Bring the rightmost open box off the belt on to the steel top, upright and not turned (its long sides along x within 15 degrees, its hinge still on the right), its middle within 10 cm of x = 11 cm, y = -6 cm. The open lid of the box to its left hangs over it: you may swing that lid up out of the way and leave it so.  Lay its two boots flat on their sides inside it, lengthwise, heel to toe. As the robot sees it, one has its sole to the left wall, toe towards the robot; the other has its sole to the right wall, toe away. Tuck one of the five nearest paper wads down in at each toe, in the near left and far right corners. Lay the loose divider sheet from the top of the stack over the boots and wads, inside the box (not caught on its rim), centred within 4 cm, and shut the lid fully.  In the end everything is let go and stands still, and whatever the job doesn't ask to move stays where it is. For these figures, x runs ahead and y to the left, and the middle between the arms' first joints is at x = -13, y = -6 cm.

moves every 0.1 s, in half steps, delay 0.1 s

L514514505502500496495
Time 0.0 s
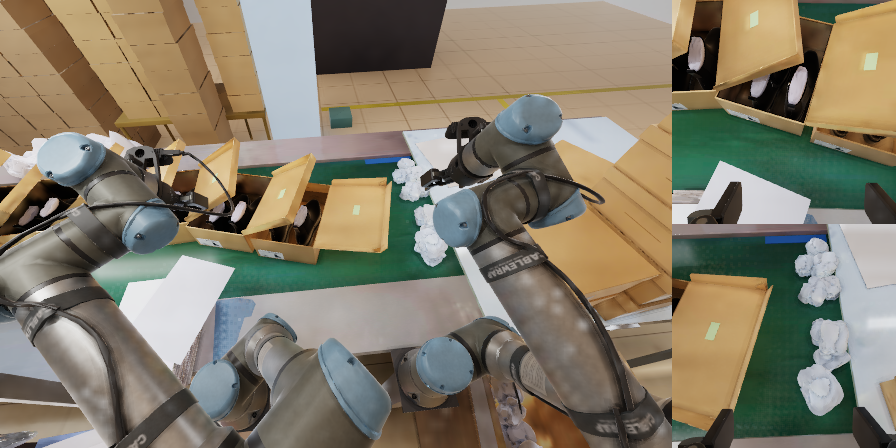C552 R567626374497588548600500507088 L401629356496588547599498511088

L528526509506500492495
L559554519513500487481
L577568526517500481486
L599590531519500477470
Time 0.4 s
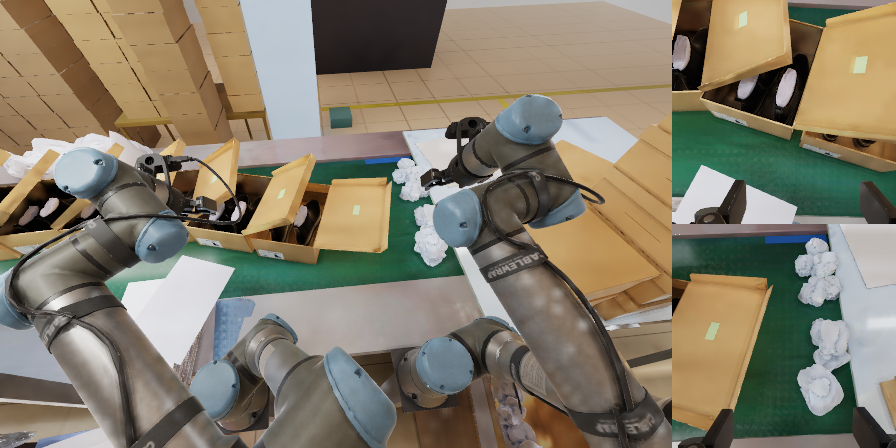C552 R567626374497588548600500507088 L407635359501586551599492511076

L604594533521500473483
L612602536523500473468
L612600536523500471482
L612602536523500473468
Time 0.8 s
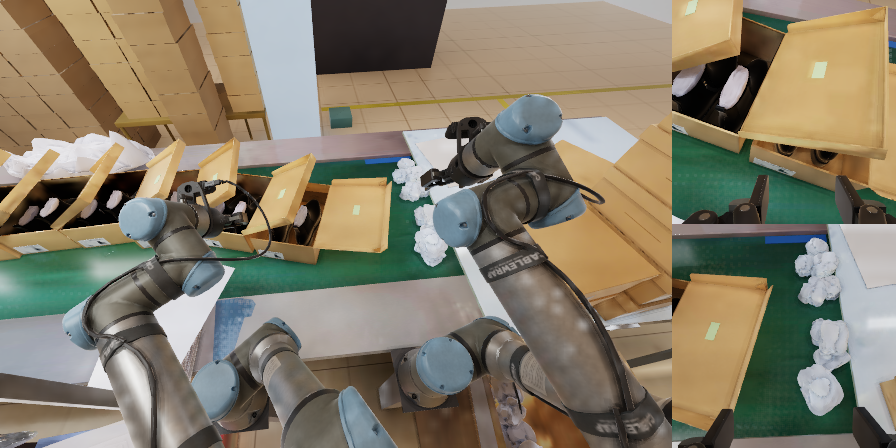C552 R567626374497588548600500507088 L426652365514577562596475509045

L610600534523500473482
L603594531521500475471
L595588529519500475485
L571566522513500481481
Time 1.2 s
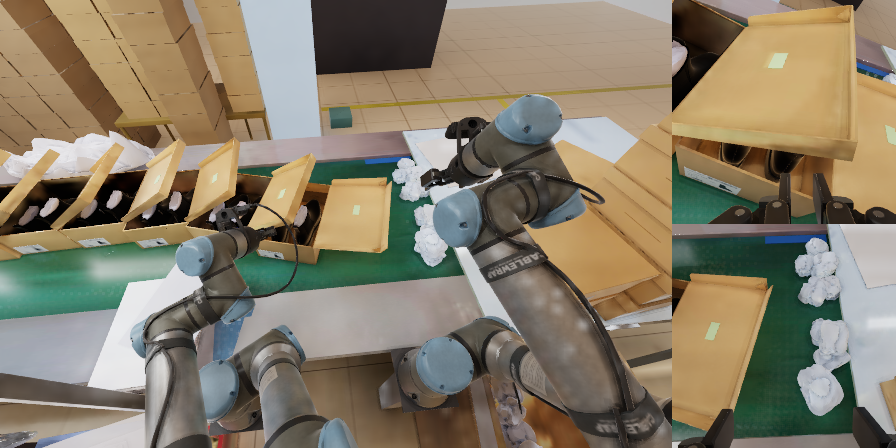C552 R567626374497588548600500507088 L445670371526564573591459504013

L555550517511500487493
L526522509504500494495
L512512503
hold
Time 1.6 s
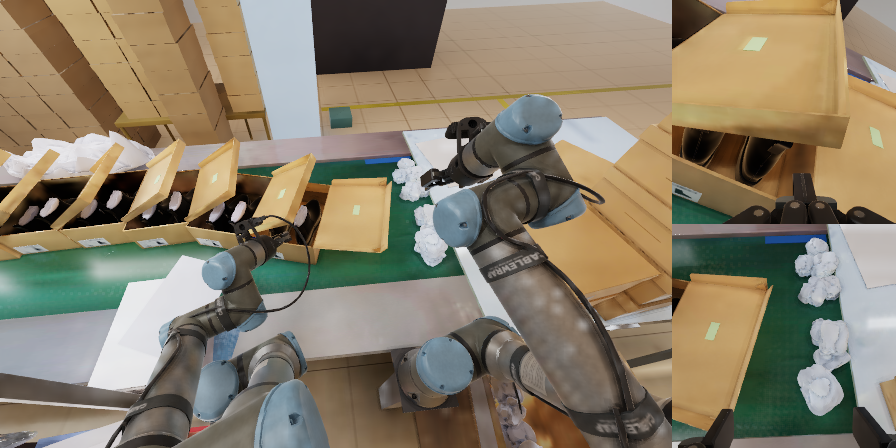C552 R567626374497588548600499507088 L454678374530557576588452501001

hold
hold
hold
L507512520
L514524539
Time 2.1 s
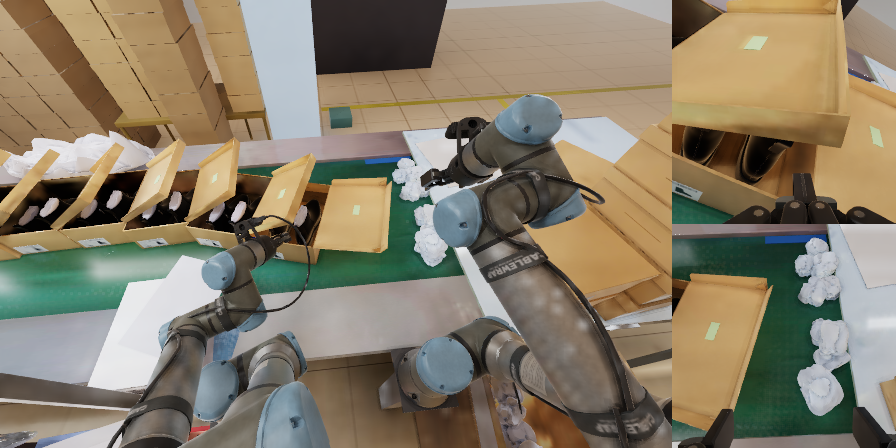C552 R567626374497588548600499507088 L454678374530557576588452501001

L517530559500500496500
L515524563500500492500
L490480548501498478500
L467438528504496468500
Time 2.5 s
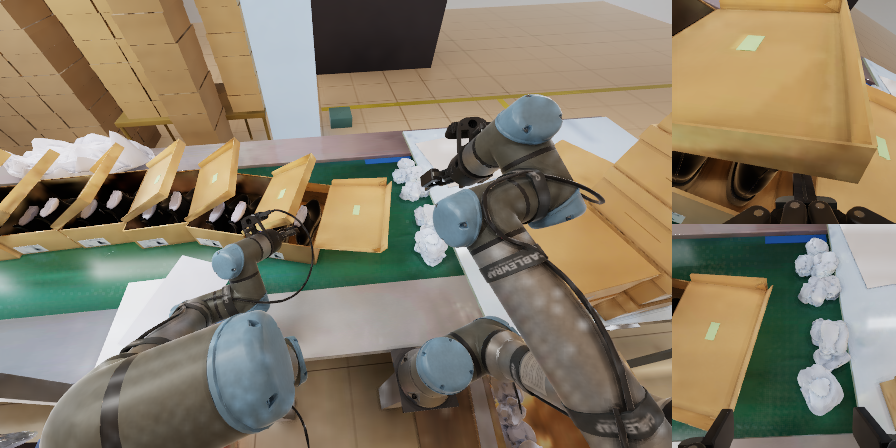C552 R567626374497588548600499507088 L457682383532556576586449501001

L437402517504492452500
L431402519505492444500
L419406520503490440500
L413412520503488440500
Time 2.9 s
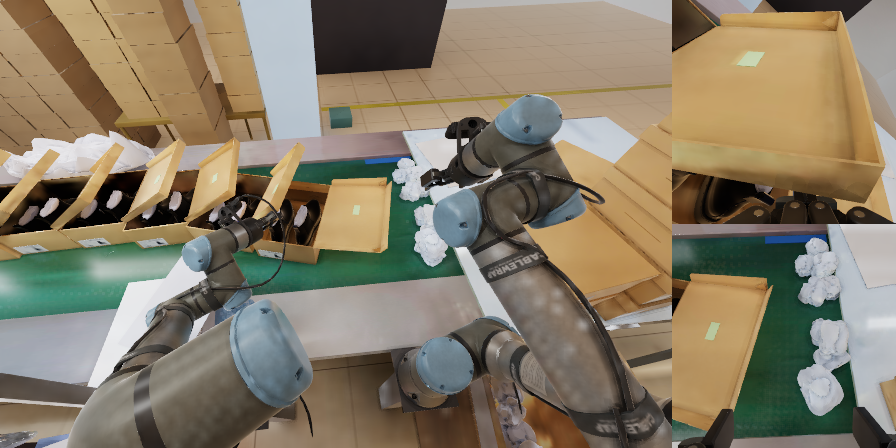C552 R567626374497588548600499507088 L445665388545540579563422503001

L405424519499488440500
L401434519497490440500
L415452518496494452500
L431464515496494464500
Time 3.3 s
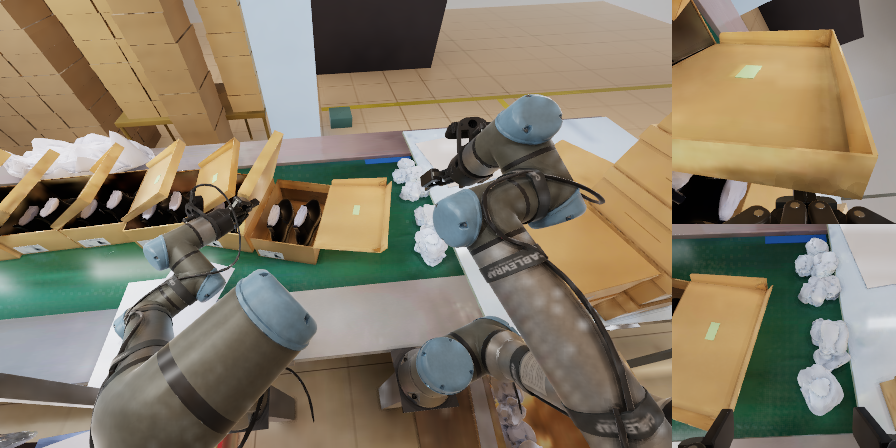C552 R567626374497588548600499507088 L430654391551525582534406507001

L471482488497498482500
L498492466498498492500
R492516498502502500495 L525508447486496503500
R482532493504504498495 L531522447472492507500
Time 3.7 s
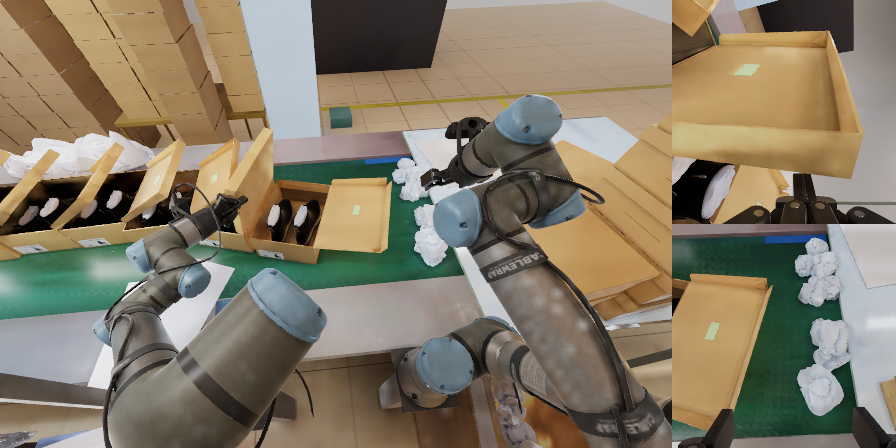C552 R566627374497588548600499507088 L425650388553521582523403510001

R463566488508510496485 L532536464449486511514
R453586484510512495489 L531544480437484515509
R439612479512516495476 L530548498427480516515
R435620477514516495485 L528550499425480518500
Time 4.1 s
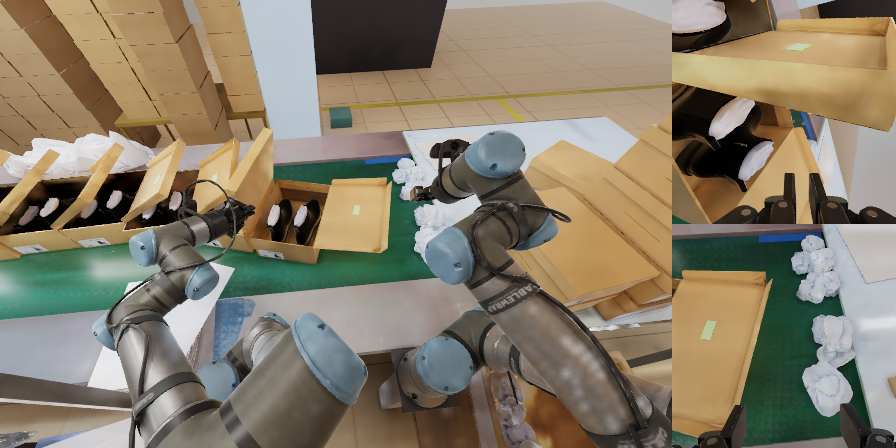C552 R560639371502585552600497501072 L430657382543550575527413542012

R429626476514518495473 L528552505425480518513
R429626474514518493486 L528552503425480518507
R429626474514518493473 L528554503425480516513
R429628474516518493485 L528556501425480516507
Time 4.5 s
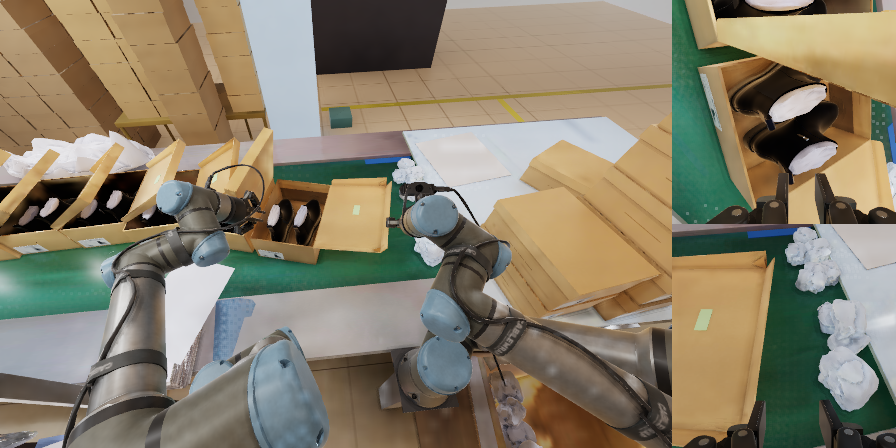C552 R548662367512580559599493489044 L435666383528584547528446579023

R431628476514518493472 L528560501429480516514
R431628474514520493485 L528562501433482517507
R435618477512518493476 L524576501449486511508
R441608477512516495489 L520586501464490508500
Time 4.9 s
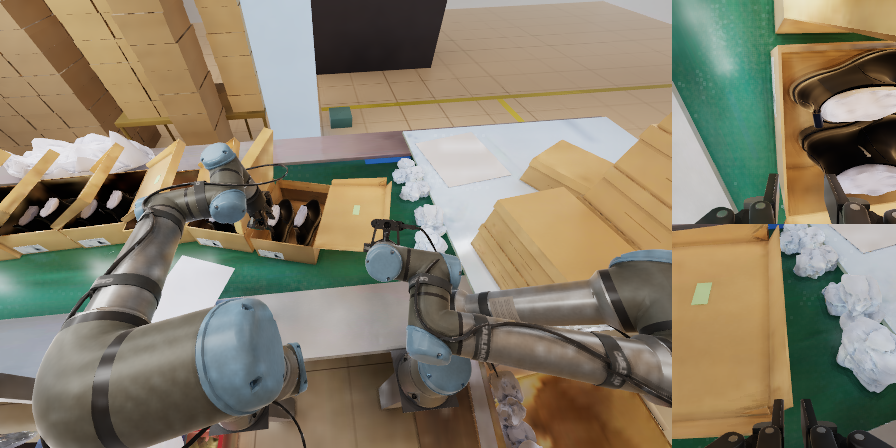C552 R535685363523574564597490477015 L440677383515598509520488597036

R500500500500500500490 L500500500500500500500
R500500500500500500500 L500500500500500500500
R506484502 L492462500510502499500
R484530493 L502508498
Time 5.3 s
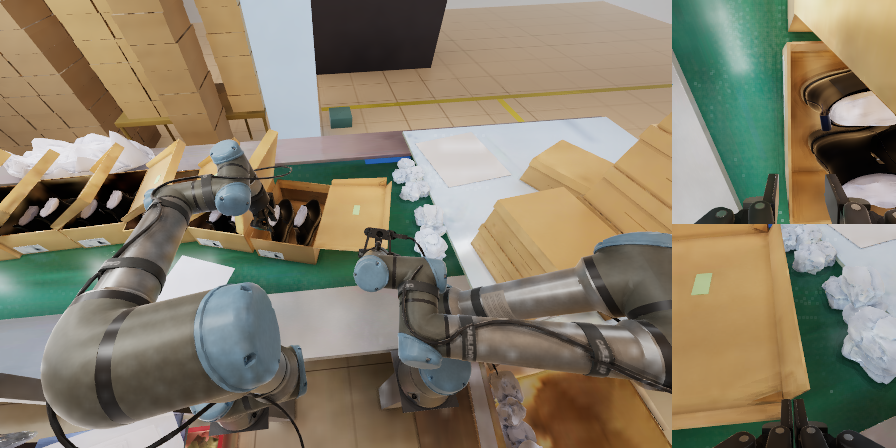C552 R532690361525572565596490474005 L440679383513599505519493598037

hold
hold
hold
L514492499494500506500
L530482496487498513500
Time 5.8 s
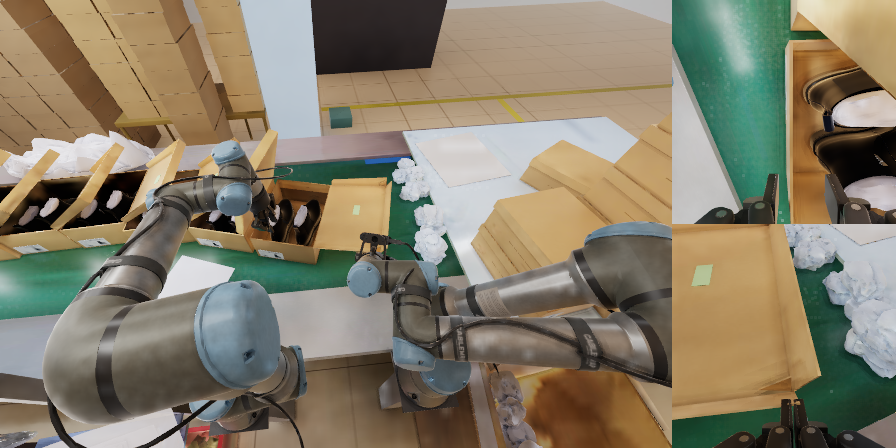C552 R531692361526571565596490473005 L441679383513599504518494598037

L550490495489498517500
L557504491497498518500
L542538492501500510500
L524560493500500506500
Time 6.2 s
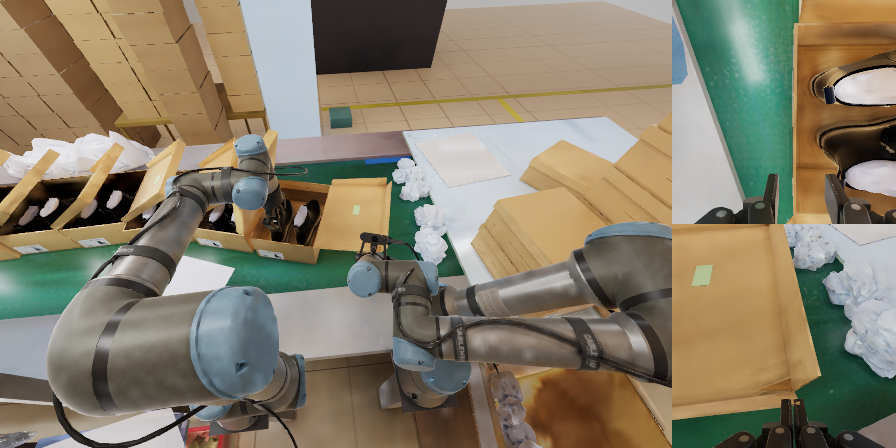C552 R531692361526571565596490473005 L449679382503600499518500598037

R488516497502502500490 L502582498
R476534495504506498495 L496586500500500498500
R474550499506506496495 L486588501500500494500
R480554505504506496500 L484586501498500492500
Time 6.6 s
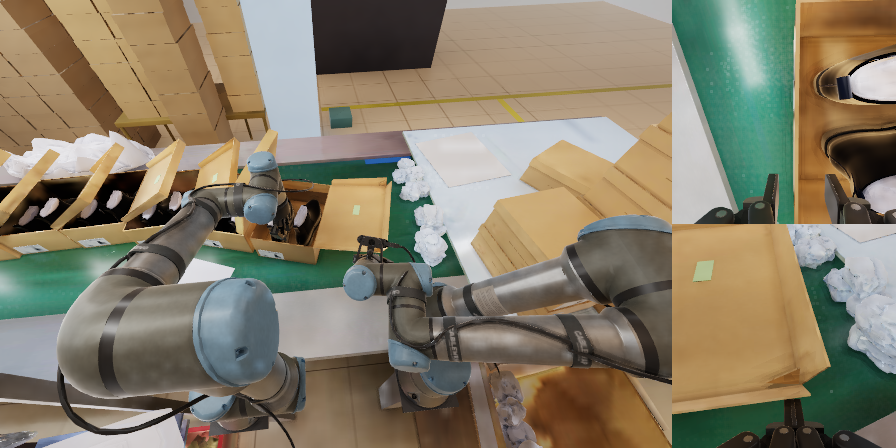C552 R529696361528570566595490471000 L450692382503600499518500598037

R497550522 L482578503498500494500
R510544535 L482572501
R520538541 L484562501
R518536539 L486556501498500498500
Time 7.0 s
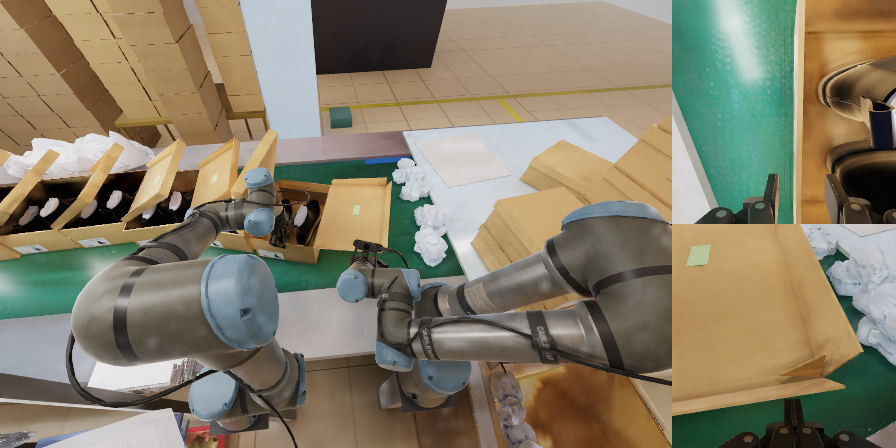C552 R528704365530569566594489469000 L447706382506600499518500598037

R511522525 L492534502498500498463
R505510510 L498516500498500498463
L502502498500500500464
L502502498500500500480
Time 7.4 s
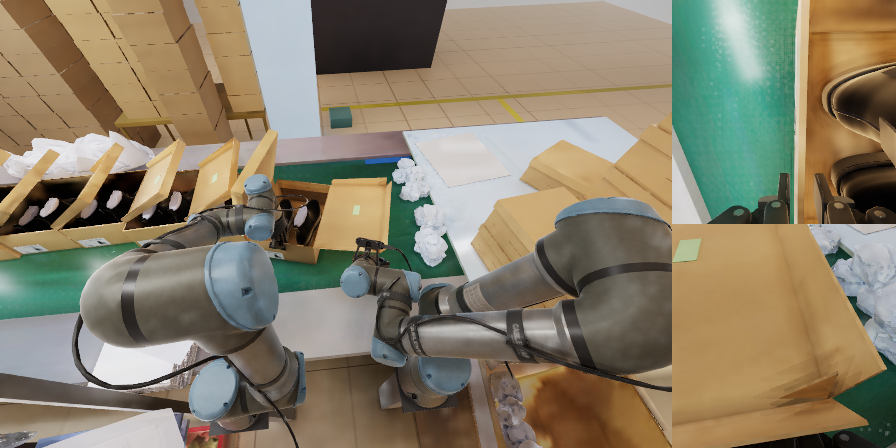C552 R530708369530569566594489469000 L445711382507600498518500598013

L500502498500500500495
L500502498500500500495
L500502498500500500495
R498480502502494494500
R498462504503490486500
R490428507503476472500
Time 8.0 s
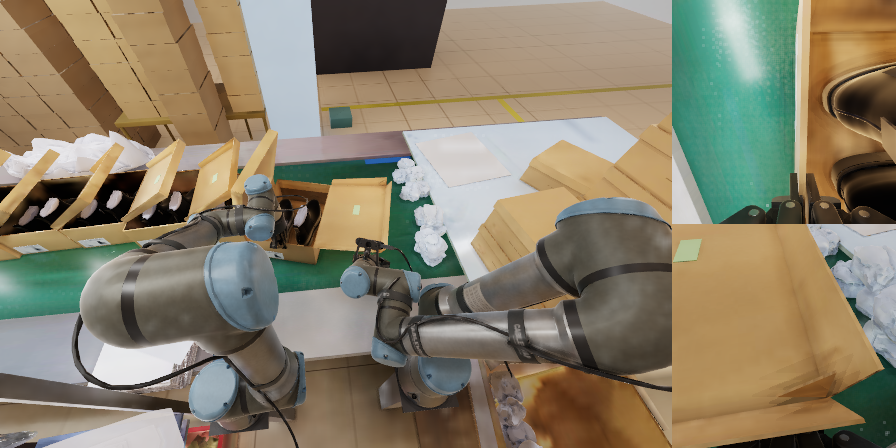C552 R530707369530568567595487470000 L445711382507600499518500598005

R486410507504468462500
R473392511504458452500
R467392512507456450500
R457396516503454448500
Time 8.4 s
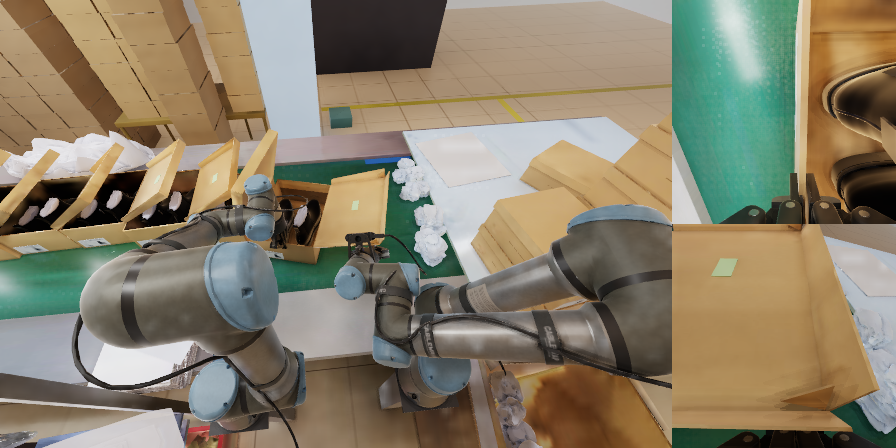C552 R527688370531557576591460492000 L445711382507600499518500598005

R451398516503454450500
R439404517498454452500
R433408517496456454500
R425418518492458456500
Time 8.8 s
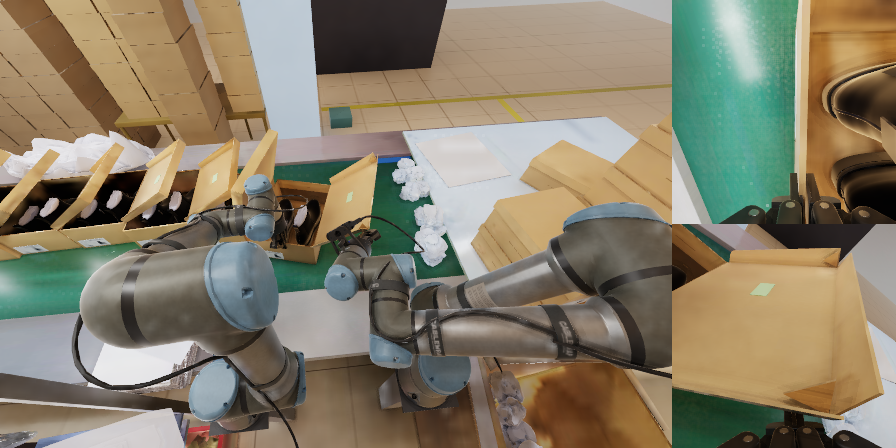C552 R518673373525549583576437514000 L445711382507600499518500598005

R419424518490460457500
R413436518488464459500
R413442518488468459500
R427458516490476467500
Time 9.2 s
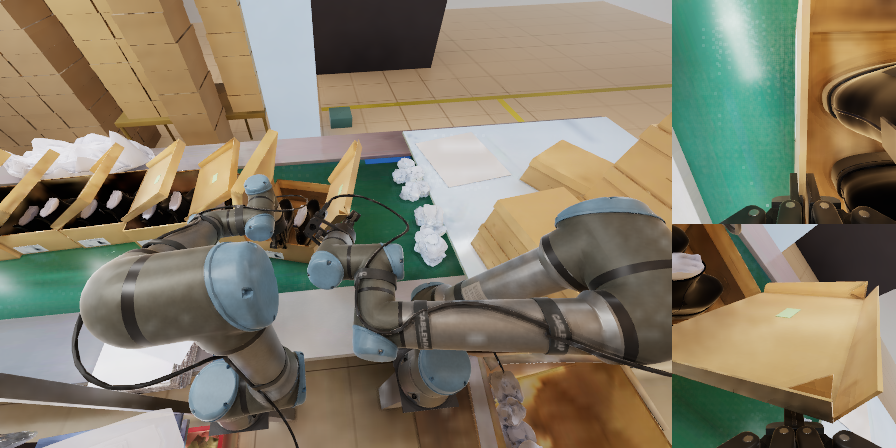C552 R504660376518549585551421535000 L445711382507600499518500598005

R443468511491482476500
R472484507495492488500
R488492503498498496500
hold
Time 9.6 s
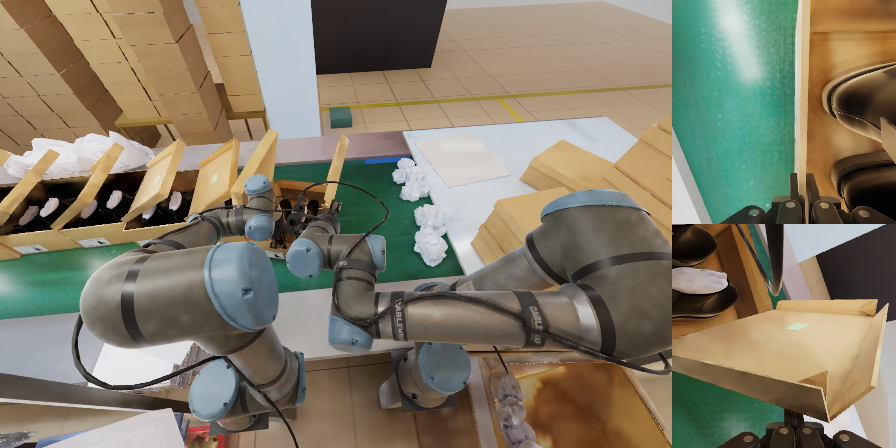C552 R495655378516550585535417543000 L445711382507600499518500598005

hold
hold
hold
R515500487
R529500475
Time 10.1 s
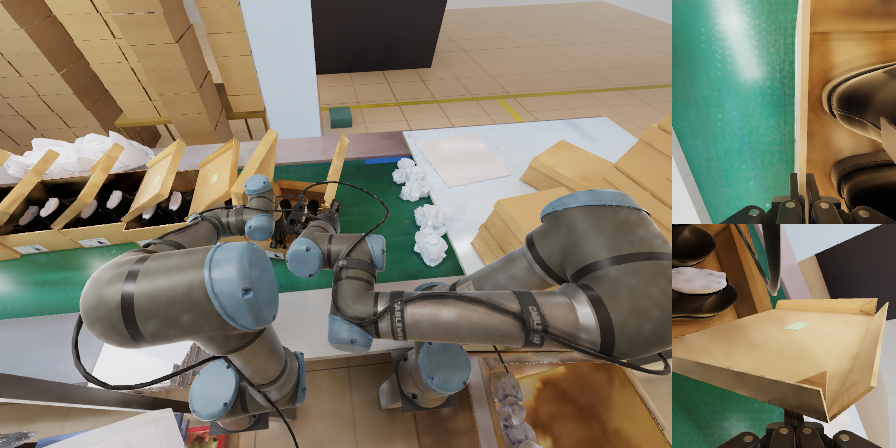C552 R495655378516550585536417543000 L445711382507600499518500598005

R558478463
R574456464
R581418480498500502500
R574398498496500504500
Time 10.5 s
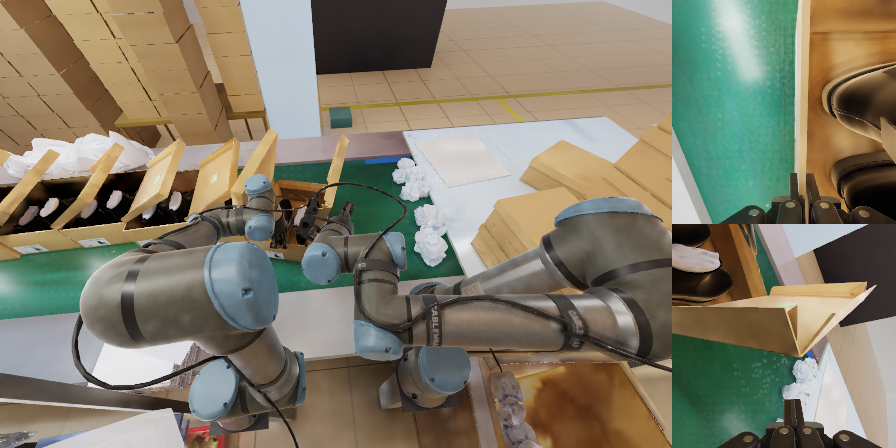C552 R505650372516550585535417543000 L445711382507600499518500598005

R557404521483506511514 L497492480496500500495
R547426530471510519500 L494482462492500500495
R530450544458516530513 L507468436488496501495
R526460547452518534500 L522462425488492501495
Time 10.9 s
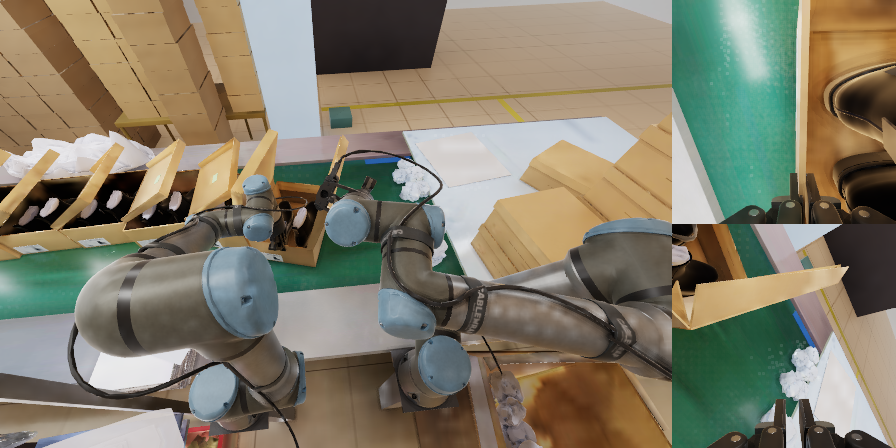C552 R515634376515562577544426551014 L445709378507600495517503598005

R515472555448522537510 L554464421490484501495
R513476557444522539510 L572468426492480502495
R507484560442522541520 L590476430492478502495
R507486560440522543510 L592478431494480502495
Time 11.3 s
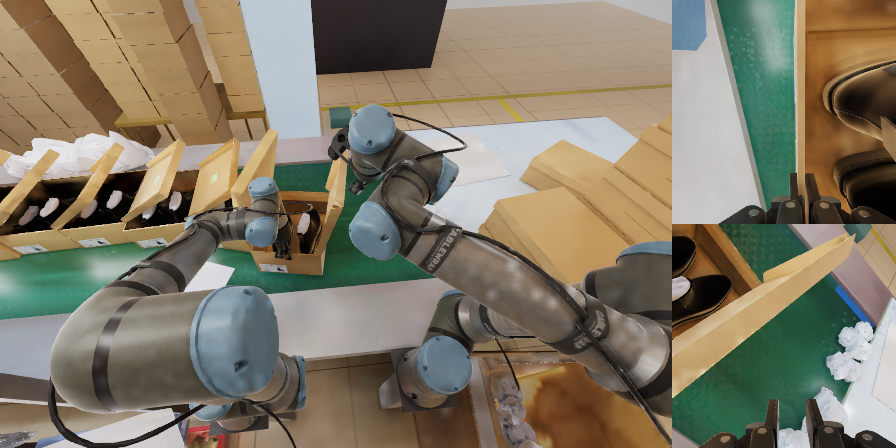C552 R518628385506586551566458563024 L455703364506599489508510599005

R505490562438524543520 L592486429496484500495
R505490562436526545510 L592490429498488500495
R503490562436526545520 L590496426498492500495
R501488562438526545510 L592496425498494500495
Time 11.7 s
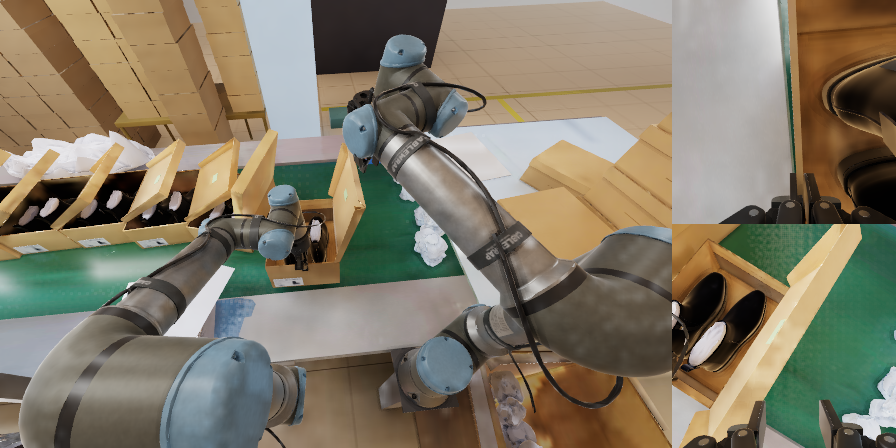C552 R519626396485598514581504559044 L471701352507599487498513599005

R501488562438524545520 L592498423500494500495
R503486564438524545510 L592498425500494500495
R503486562438524545519 L592498425500494500495
R503486562438526543510 L592498427500494498495
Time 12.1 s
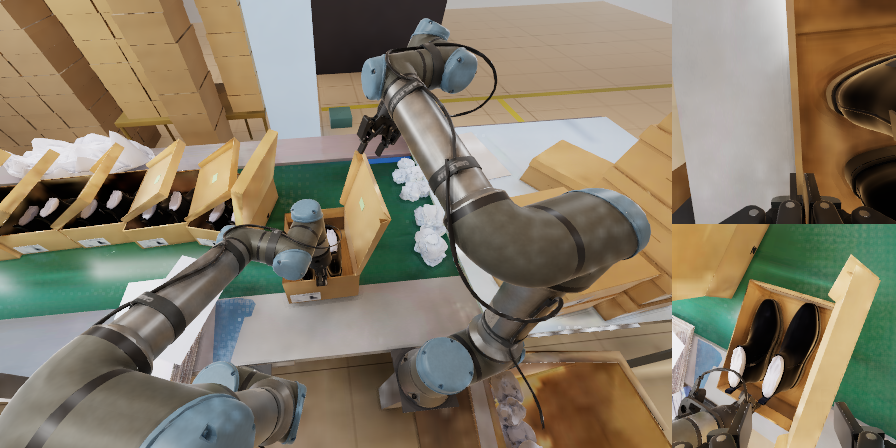C552 R520624408457588481581547536064 L487701338507599487494513599006

R501490550450520536515 L586498422500494498495
R502492540463516528506 L580498420500494498495
R501496520481508513500 L557498409
R499500510492504506500 L539500400
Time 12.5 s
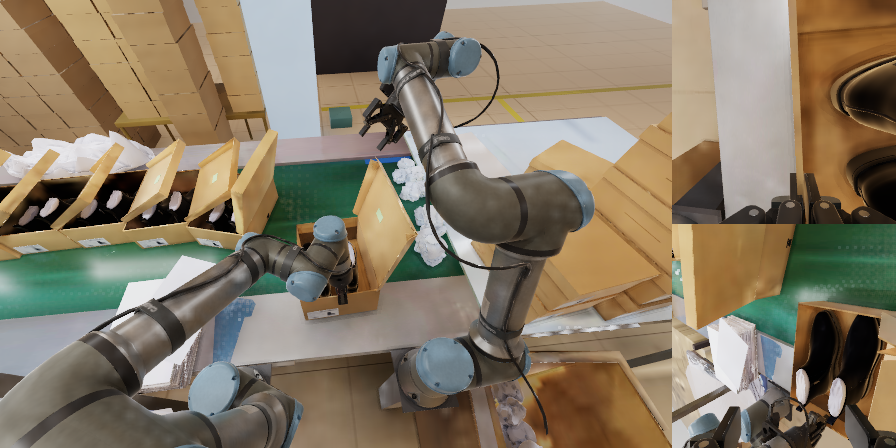C552 R520622416437569464571570509079 L502700324508599487490513599005

L515506401504498500495
L509510408506498500495
L504516428512500503495
L505520440514500503495
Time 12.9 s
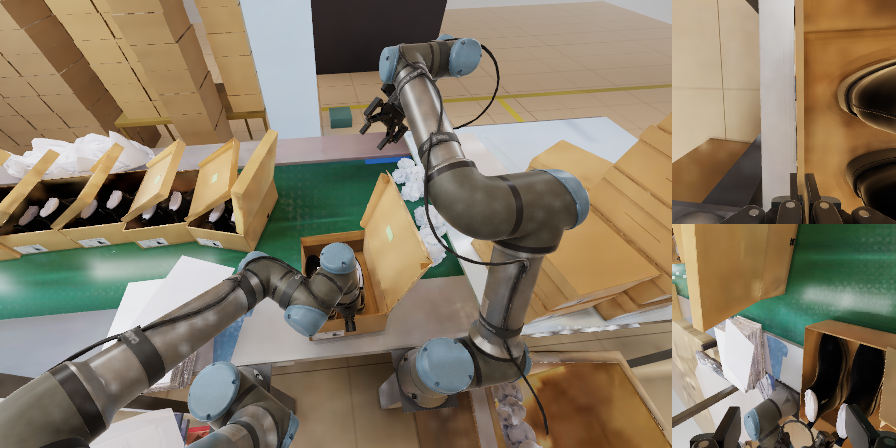C552 R520622417436567463570571507079 L506702307508599490489511599005

L504524454518500501495
L504524456516500501495
L503516474510500501522
L503506488504500500522
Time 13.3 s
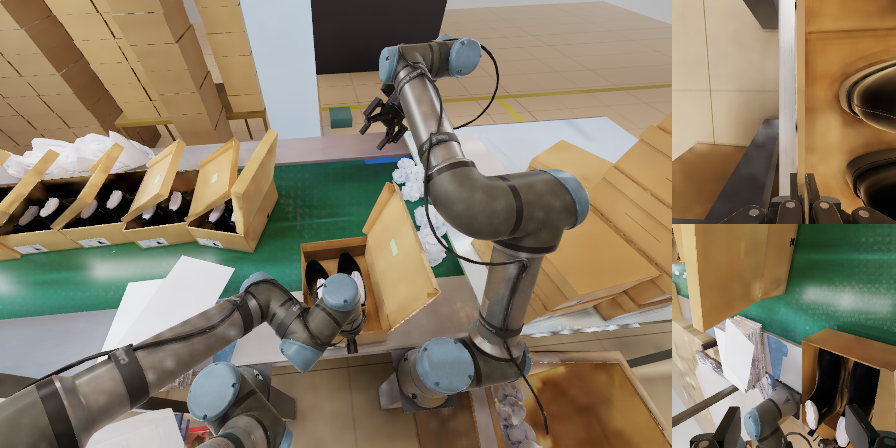C552 R520622417436567463570571507079 L506706298507600500490501599005

L498502496500500500522
L500500500500500500510
hold
hold
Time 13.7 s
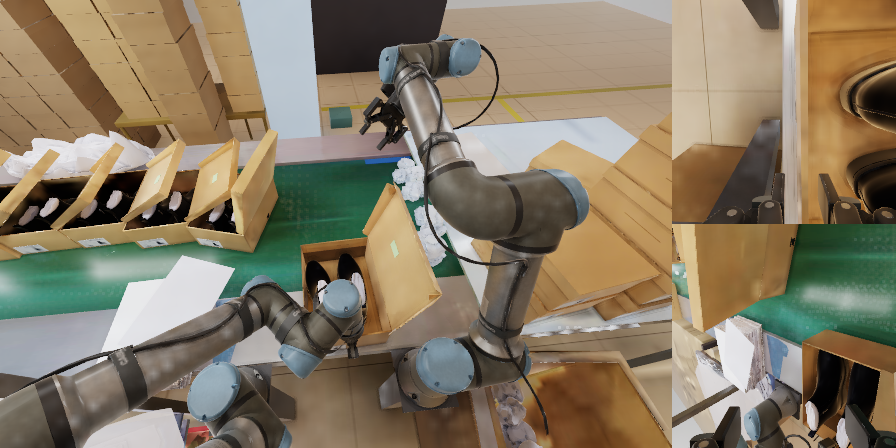C552 R520622417436567463570571507079 L506706297507600501490500599027

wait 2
L500480500
L500462498
L500428498
L502408498500502500500
L503404512502518500500
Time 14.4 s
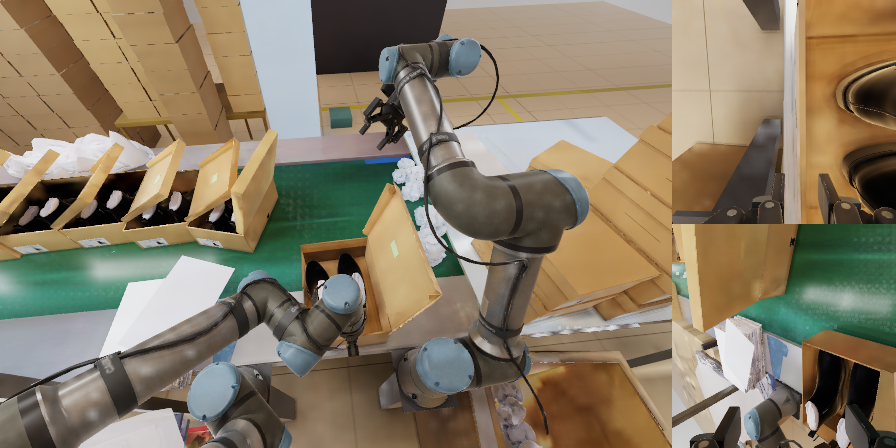C552 R520622417436567463570571507079 L506698297507600500489500599027

L505416524502534502500
L506440542502552502512
L507454552502560502512
L507474560502570504521
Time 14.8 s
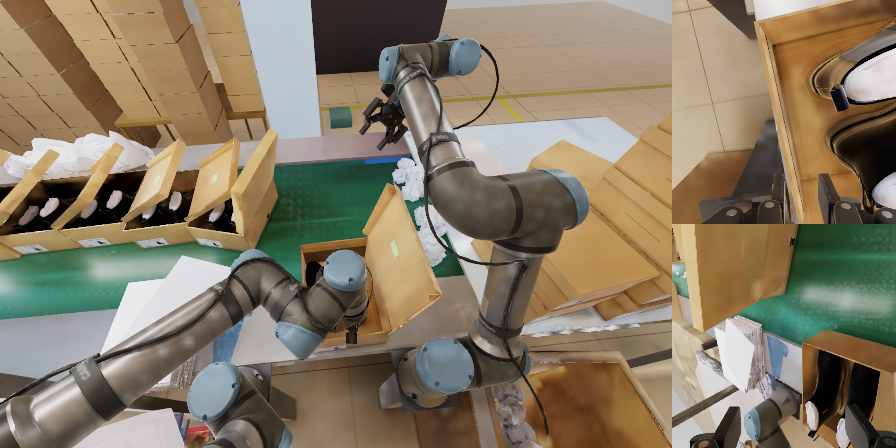C552 R520622417436567463570571507079 L507684302506600500512499599033

L507478562502574504510
L507484566502576504518
L509484569502578502510
L509486569502578504518
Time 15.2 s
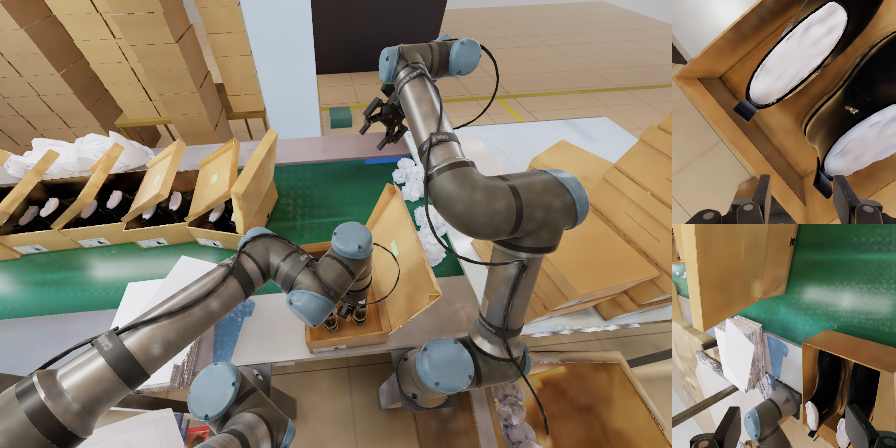C552 R520622417436567463570571507079 L509680313504600499555499583053

L509486567502578504510
L507486564502576504518
L507486564502574504509
L505488552502560502512
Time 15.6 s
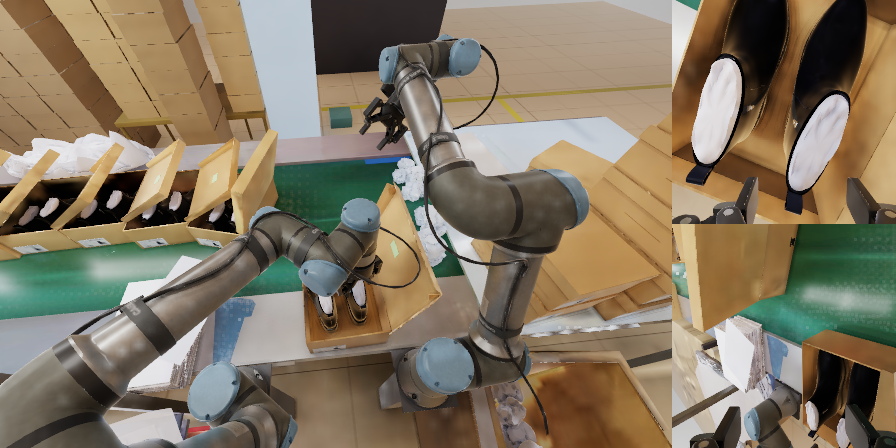C552 R520622417436567463570571507079 L511677325501600499588499547071

L504492540502546502500
L501496520502522500500
L501498510502510502500
hold
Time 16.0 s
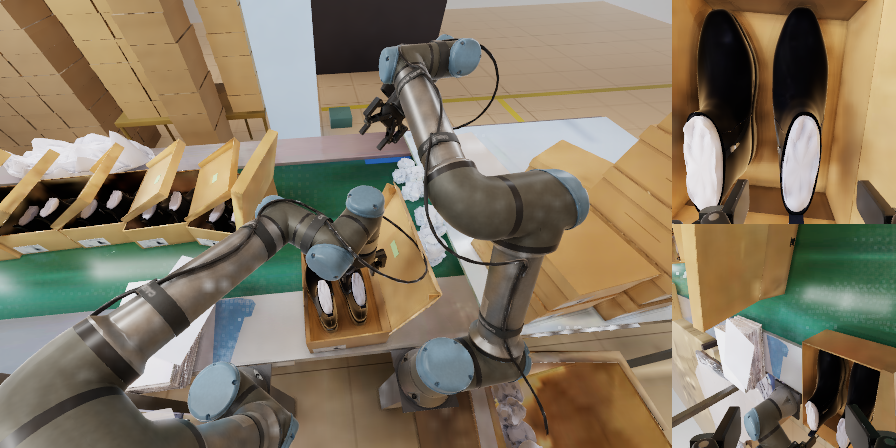C552 R520622417436567463570571507079 L511675332500600500597500523079

hold
hold
hold
L500516504
L499532510498502500500
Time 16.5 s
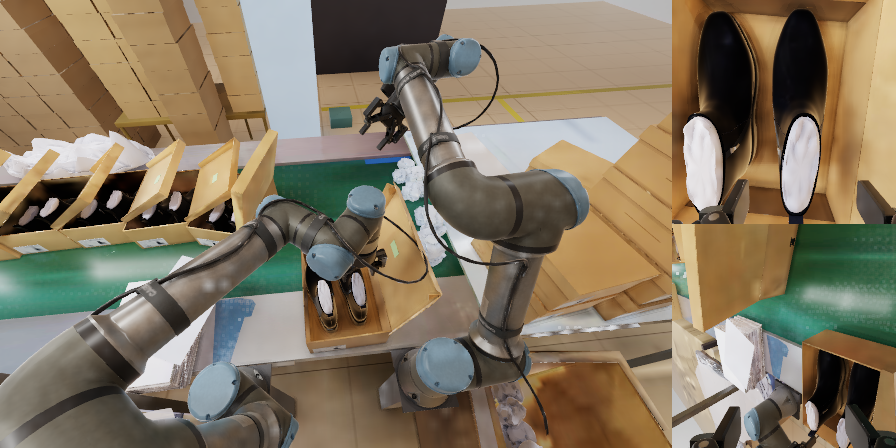C552 R520622417436567463570571507079 L511675332500600500597500523079

L499560518498506500500
L499574522500508500500
L499582518500506500500
L497578512
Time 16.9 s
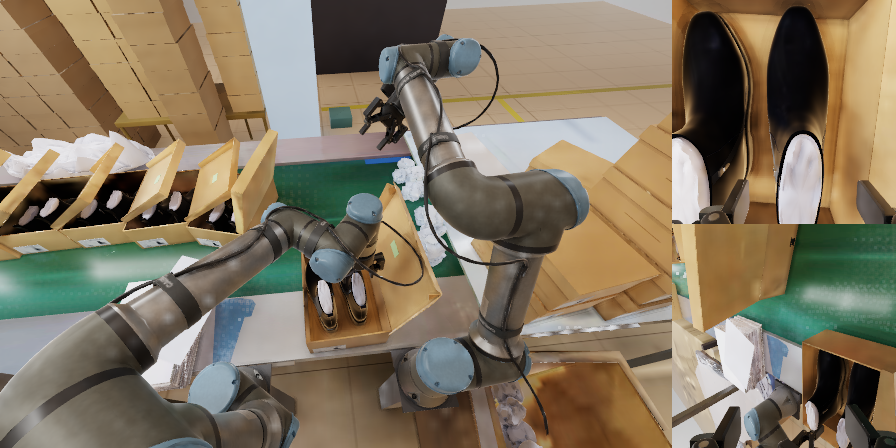C552 R520622417436567463570571507079 L512686335500600500598500520079

L498566504
L500558500
L500534498500502500460
L500516498500502500460
